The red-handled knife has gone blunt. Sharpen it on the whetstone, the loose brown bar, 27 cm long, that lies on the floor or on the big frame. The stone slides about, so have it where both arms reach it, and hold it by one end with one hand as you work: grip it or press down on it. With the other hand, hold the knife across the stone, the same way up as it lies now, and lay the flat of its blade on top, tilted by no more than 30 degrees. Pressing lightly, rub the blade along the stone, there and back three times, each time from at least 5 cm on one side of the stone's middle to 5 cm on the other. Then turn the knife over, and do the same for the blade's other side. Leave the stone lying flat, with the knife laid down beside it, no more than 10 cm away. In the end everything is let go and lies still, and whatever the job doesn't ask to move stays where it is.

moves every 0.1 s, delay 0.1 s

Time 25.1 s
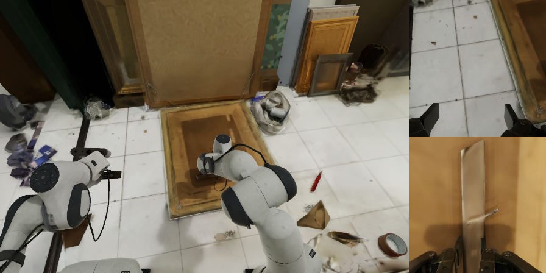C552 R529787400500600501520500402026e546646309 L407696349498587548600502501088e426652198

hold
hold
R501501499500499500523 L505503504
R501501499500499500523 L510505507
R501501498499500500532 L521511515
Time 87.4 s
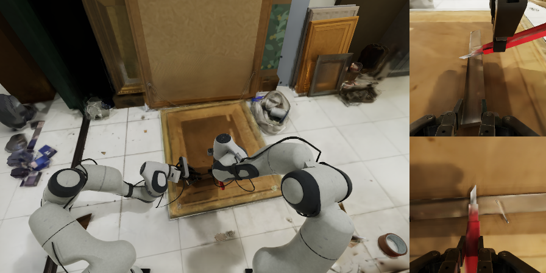C552 R530777388502600496598499518019e587641312 L501784393580558516520500402028e375686325

R544498500498499501490
R547497500
R542497498496499500490
R536497496495499499490
R514496491493499498490
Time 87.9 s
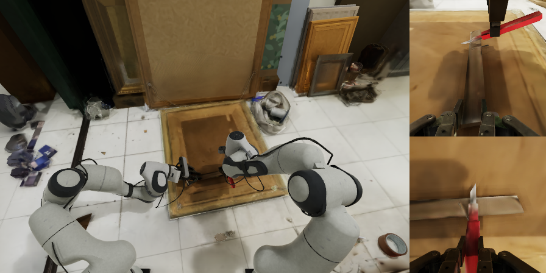C552 R545778391502600494598499518019e592641311 L501784393580558516520500402028e375686325

R494495488492498499490
R473495485492498499490
R458497484492498500490
R454498485493499501490
R451500486494500502490e479506511
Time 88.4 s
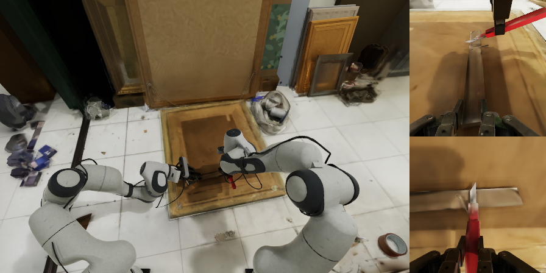C552 R542777388506599487598496519020e590641312 L501784393580558516520500402028e375686325

R450501486495501502490e479506510
R450501486495501502490
R463502489496501502490
R463502489496501502490
R462502489496501502490
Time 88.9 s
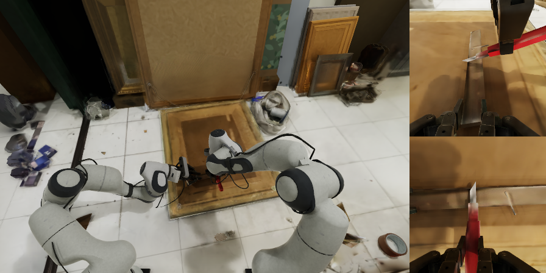C552 R525776384506599484598497520020e583643315 L501784393580558516520500402028e375686325

R462502489496501502490
R462502489496501501490
R465502489495501501490
R482502493495501501490
R498503497495501502490
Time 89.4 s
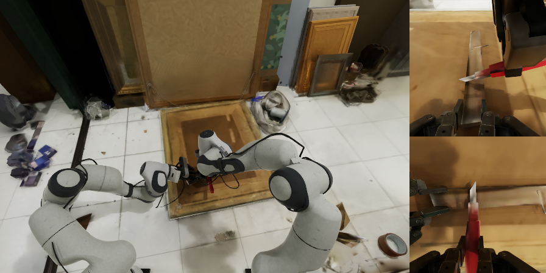C552 R513776381507598482598497520020e579645318 L501784393580558516520500402028e375686325

R520504502495501502490
R534504505495501502490
R544503506495500502490e510494494
R548502506495500503490e511493492
R542501503496499502490
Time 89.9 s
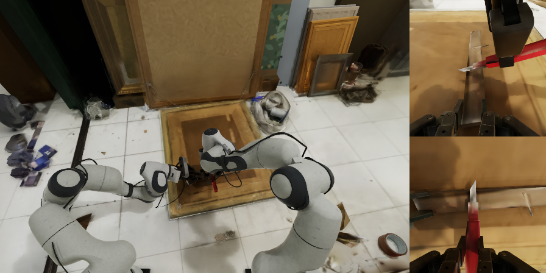C552 R521777384507598480598497518020e581646319 L501784393580558516520500402028e375686325

R542498502497499502490
R543496501497499502490
R540495500497499502490
R543495500497499501490
R544495500497498501490
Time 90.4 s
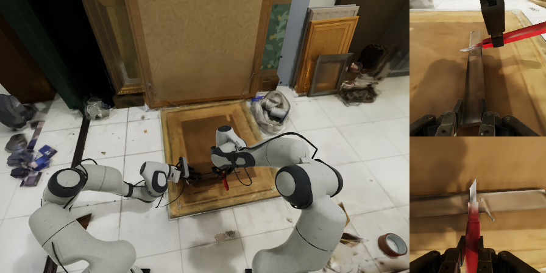C552 R537779388507597477598498518019e586646319 L501784393580558516520500402028e375686325

R538495498496498501490
R532494498495498501490
R510494494493498501490
R491494491492498501490
R469496487491499501490
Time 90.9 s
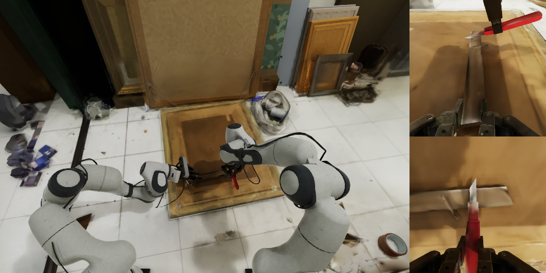C552 R549778389509596473598496518019e589646318 L501784393580558516520500402028e375686325

R454498485492499502490
R451500486493500502490e478510512
R449501486494500502490
R450501487495500502490
R451501487495501502490
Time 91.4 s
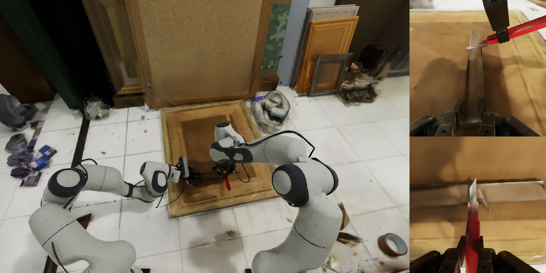C552 R535777385511594467598496520019e584649321 L501784393580558516520500402028e375686325

R462502490496501503490
R461502489496501503490
R459501488496502503490
R459501487495502502490
R459501487495501502490
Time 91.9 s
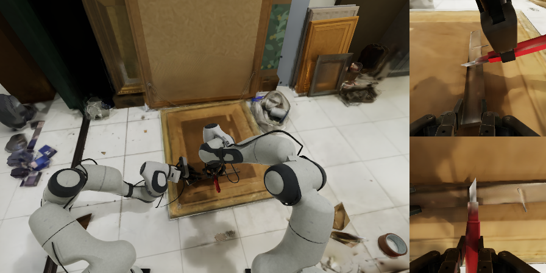C552 R522777382511593466598496520020e578651324 L501784393580558516520500402028e375686325

R461501487495501502490
R478501491495501503490
R494501495494501503490
R516501500494501503490e503500500
R530502504494501503490e508498498
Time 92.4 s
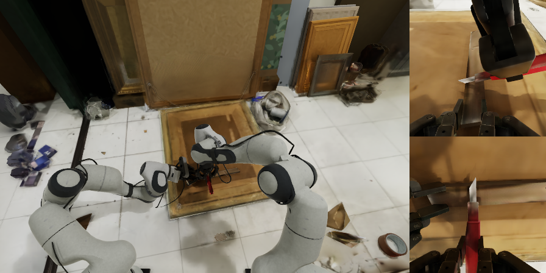C552 R514777381512592464598495520020e574654326 L501784393580558516520500402028e375686325

R540502506495501503490
R546501506495500503490
R541499503496500504490
R541497502496499504490
R541496501497499503490
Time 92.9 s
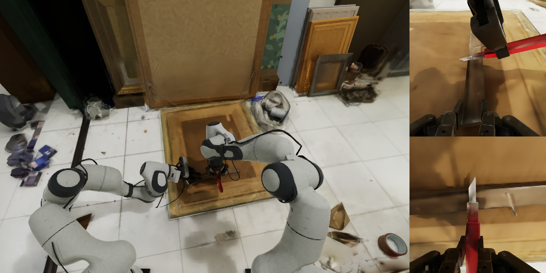C552 R529779385511591460598496518019e578654326 L501784393580558516520500402028e375686325

R537496499497499503490
R539496500497498502490
R542496500497498502490
R537496499496498502490
R532495499495498501490
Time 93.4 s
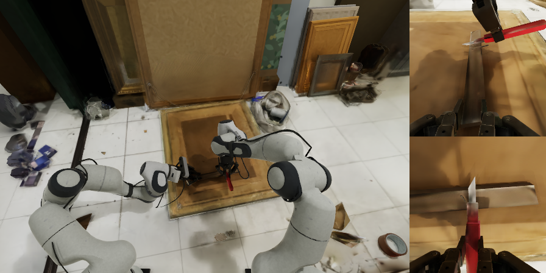C552 R543779388510590457598497517019e583654326 L501784393580558516520500402028e375686325

R512495496494497501490
R492496493492497501490
R470497490492497501490
R455500488492498502490e475514512
R451502488493499502490e474515511
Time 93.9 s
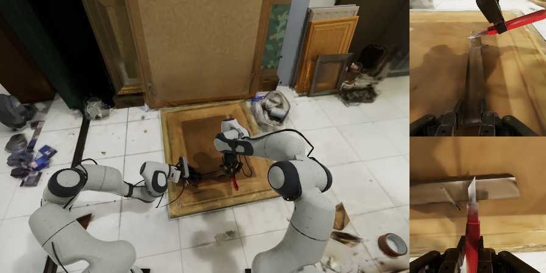C552 R547777386513587452598496519019e583655327 L501784393580558516520500402028e375686325

R449502488494500502490
R450502488495501502490
R450501487496501502490
R461501490496501503490
R463501490496501503490
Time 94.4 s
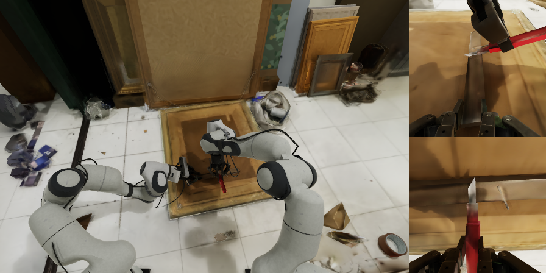C552 R529777383515585449598496521019e575659330 L501784393580558516520500402028e375686325

R466500490496502503490
R467500490496502503490
R469500490496502503490
R471500491496502503490
R478500492496502503490
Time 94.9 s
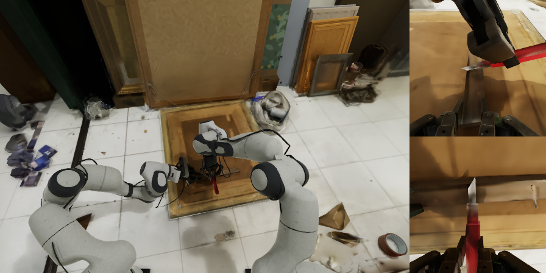C552 R520777381515584448598495521019e571661331 L501784393580558516520500402028e375686325

R480500493496501503490
R482500493496501503490
R481500493496501504490
R481500493496502504490
R481500492496502503490
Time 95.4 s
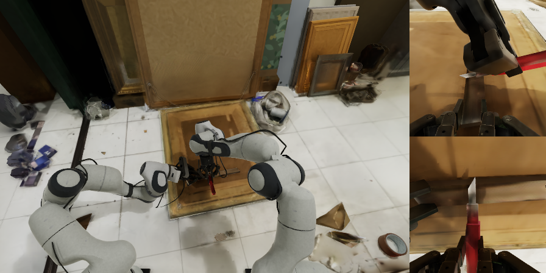C552 R516777380515583447598495521019e569663331 L501784393580558516520500402028e375686325

R482500492497502503490
R484500493497501503490
R486500493497501503490
R488500494497501503490
R490500495497501503490
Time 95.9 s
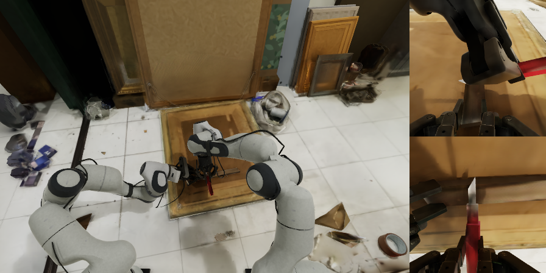C552 R513777380515583447598495521019e568664332 L501784393580558516520500402028e375686325

R491500495497501503490
R491500495497501503490
R492500495497501503490
R495501497
R498501498
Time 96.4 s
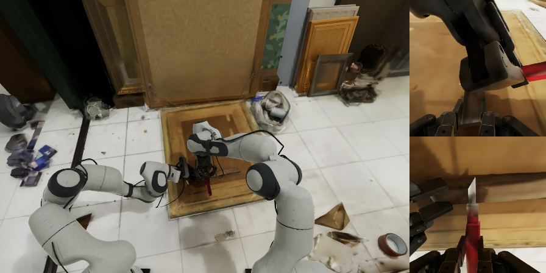C552 R511777378513582445598498519019e567664332 L501784393580558516520500402028e375686325

hold
hold
hold
hold
hold
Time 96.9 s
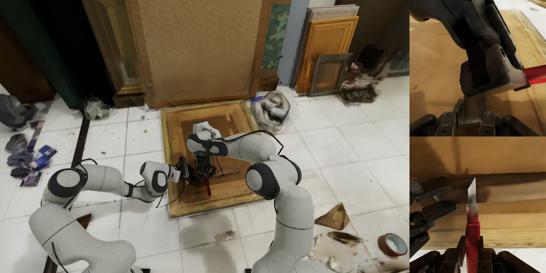C552 R510777378512582444598499519019e567665332 L501784393580558516520500402028e375686325

R501496501 L500500500500500499521
R501492501 L500500500500500499521
R501483501501501502490 L500500500500500499530
R500474501502502504490 L500501500500500500523
R500466500504505509490 L498497499500500500510
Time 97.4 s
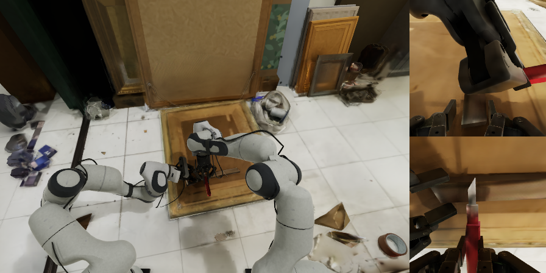C552 R510776378510582444598501519019e568664332 L501784393580558516520500402052e375686324

R502460499506507513490 L496493498
R503458498508510517490 L490484496499500499500
R506460495510511519490 L485475493
R507463492510512520490 L482467487493499497500
R508466489511512520490 L480463482487499496500
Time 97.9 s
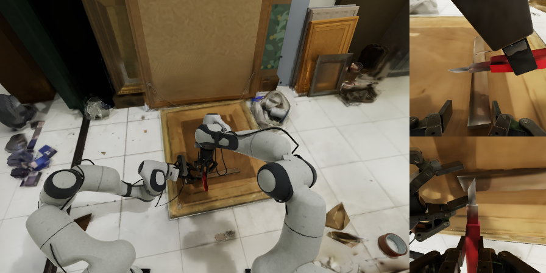C552 R506763381487584448597521509019e576654326 L499779394581556518522500402058e373685322

R507468487511512519490 L480461478481498494500
R506470487511513518490 L482461477477497493500
R505471487511513518490 L484462477475496492500
R505472488511513517490 L487462476474496491500
R506473489511513517490 L488463477474495491500
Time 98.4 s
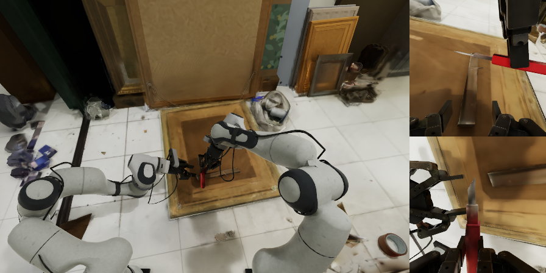C552 R504749381453579460587550497019e585641312 L493763390587549510525475406058e364679311

R506474490511513516490e490465444 L489463477474495491500
R507476490510513515490e483468444 L489463477474495491505
R507477491510514514490 L489463477474496491500
R507478491510514513490 L488463478473496491500
R507478491510514513490 L488463479473495491500e488492472
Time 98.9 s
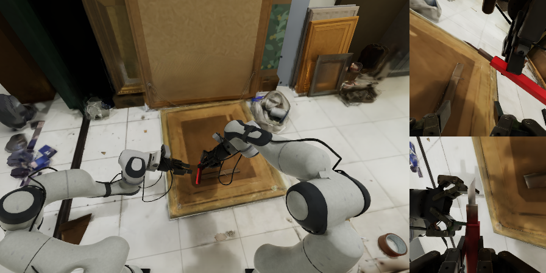C552 R500735381425562477566575490019e585632298 L489748385593538502525444421062e358676301

R508480490510514513490 L488463479473495491500e489493471
R508480488509514513490 L489462479474495490500
R508480488508514514490 L490461479474495489500
R508480488507513514490 L491461479474495489500
R507481488507513514490 L491460480474495488500
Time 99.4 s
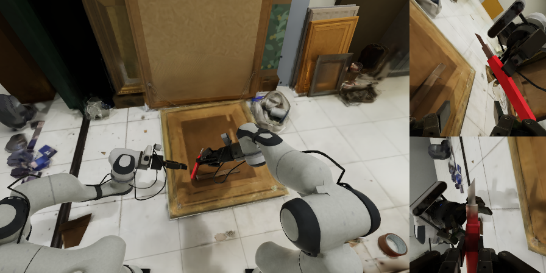C552 R498722381408540497540591491019e578627286 L484733380597526499521420444062e353674291

R507480489507513514490 L491459480473495488500
R507480490506514514490 L491459480473495488500
R507480490506514515490 L491458481474495488500
R507482490505513514490 L492458481474495488500
R506485489505512513490 L493458481475495487500
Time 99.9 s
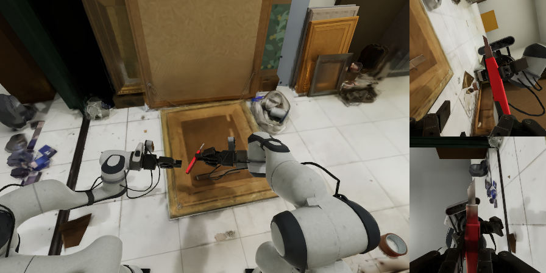C552 R496709381402512515512599496019e571625279 L480717375599512501512404474062e350672280

R505493489503509507490 L497467484480497489500
R505500489501506503490 L501476487485498491500
R505504490500504499490 L504482490489499493500
R504505490500503498490 L507484493491500493500
R504506491499503498490 L506486494493500494500
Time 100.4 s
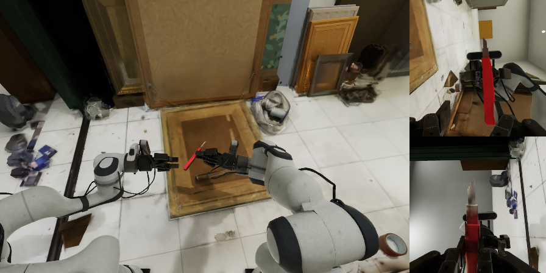C552 R496703380403497524497600501019e568625276 L478709371600505504505400494062e349670272

R504508490499502497490 L508487496494500495500
R505510490498502496490 L509488497495500495500
R505511490498501495490 L508490497496500496500
R505511490498501495490 L507492498497500496500
R504510490498501495490 L506493499498499496500
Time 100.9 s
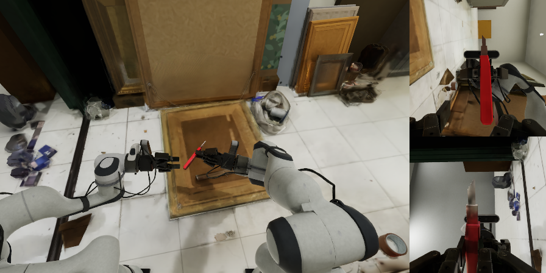C552 R497702381403496525496600501019e568625275 L479707370600503503503400498062e350670272

R504509491499501496490 L505493500498499496500
R502506493499501496490 L505493500498499496500
R501502496 L505493500498499496500
L504493500498500497500
R500498501 L504494500499500497500
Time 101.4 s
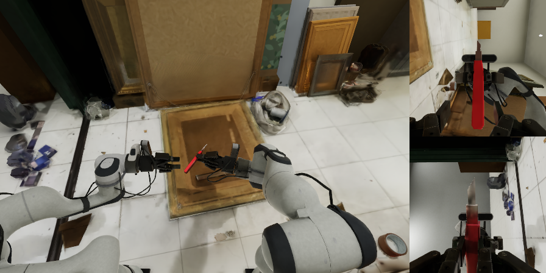C552 R498705378403500526500600501019e565625272 L480706370600502504502400499062e349671272

R500498502 L503496501
R500499502 L502498501
hold
L500503500
L499504501
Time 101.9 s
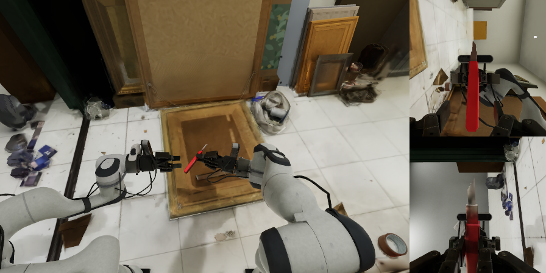C552 R498705378403501526501600500019e563625270 L481704370600499504499400500062e348674273

L499504501
L499504501
L499504501
L499504501
L499504501
L499503501
L499503500
L500502500
L500502500
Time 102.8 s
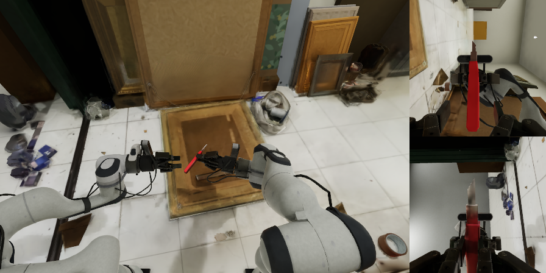C552 R498705378403500526500600499019e564625271 L481704370600499504499400500062e348674273

L500502500
L500502500
L500502500
hold
hold
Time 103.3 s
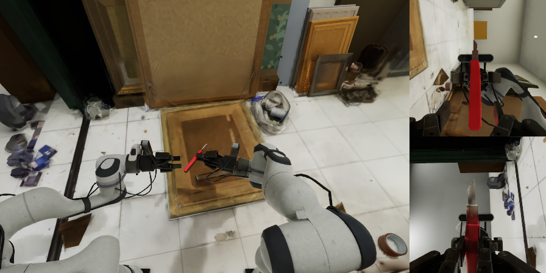C552 R497704378403500526500600499019e564625271 L481705370600499504499400500062e348674273

hold
L502501501
L505501501
L514500501500500500494
L520499502500500500494
L518498502500500500495
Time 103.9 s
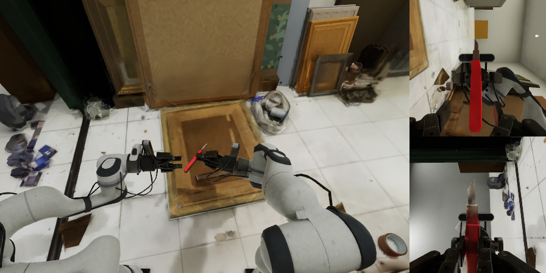C552 R497704378403500526500600500019e564625271 L482705370600500504500400500059e348674274

L519496502500500499495
L516494503500499498495
L515493504500498498495
L512492503500498497500
L511491503500498497495
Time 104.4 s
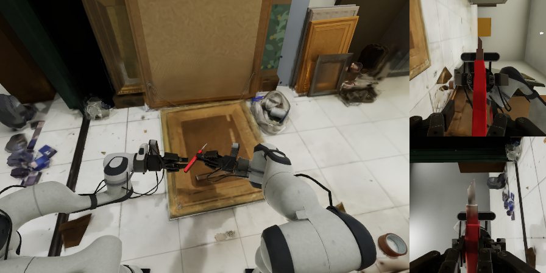C552 R497704378403500526500600500019e564625271 L489707370600503502503400499052e350674280

L510489503500498496495
L510489503500498496495
L509488503500498495500
L508488502500498495500
L507488502500497495500
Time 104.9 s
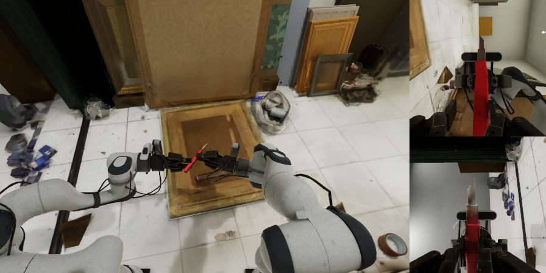C552 R497704378403500526500600500019e564625271 L492707370600504501504400500047e351674283

L504488502500497495480
L503488502500497495480
L502488502501497495481
R498497499 L501491501501498496500
R498496499 L501491501500498495500
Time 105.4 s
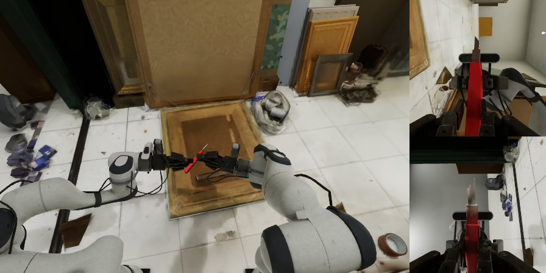C552 R498706378404501527501600500019e564625271 L494706370600503501503400500026e351673284

R498496499 L501491500500498495500
R498496499 L501492500501498496500
R499497500 L501493500501498497500
L501494499501499497500
L501495498
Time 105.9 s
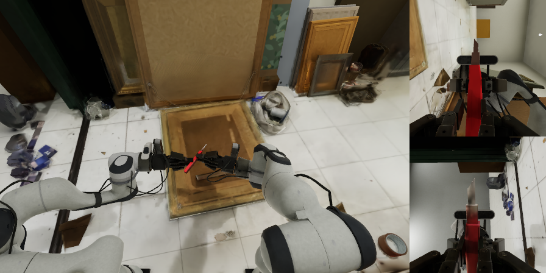C552 R498705378403500526500600500019e564625271 L494705371600501503501400500027e351674284

L501496497
L500498497500500499493
L500499498500500499493
L499500499500500500493
hold
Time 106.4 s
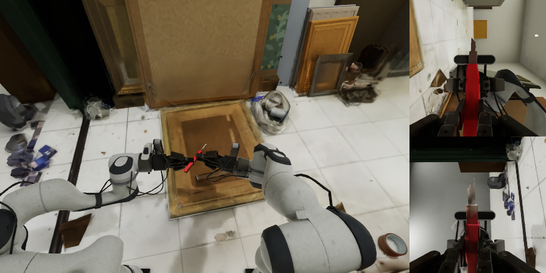C552 R497704378403500526500600501019e564625271 L494704371600499504499400499020e350676284

hold
hold
hold
hold
hold
hold
L499501499500500501493
L499501499500500501493
L499501499500500501493
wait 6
L499500500500500500481
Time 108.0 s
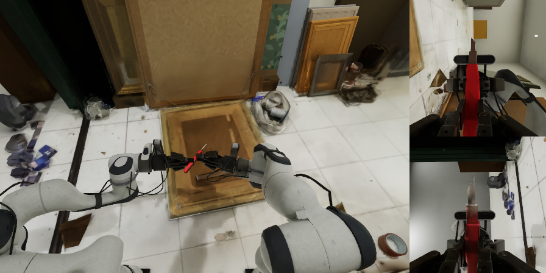C552 R497704378403500526500600500019e564625271 L494704371600499504499400500020e350676284

R501501501
R501501501
R501501501
R501501501
R501501501
R501501501
R501501501
R501501501
R501501501
R501501501
R501501501
R501501501
R501501501
R501501501
R501501501
R501501501
R501501501500500500525
R501501501500500500525
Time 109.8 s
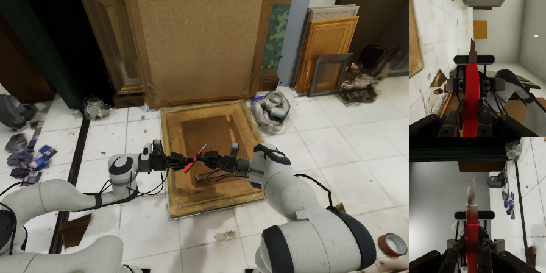C552 R497704378403500526500600500019e564625271 L494704371600499504499400500020e350676284

R501501501500500500525
R499498499501499501514
R497496497 L504503500
R496496496 L506503499
R496496497 L506503499
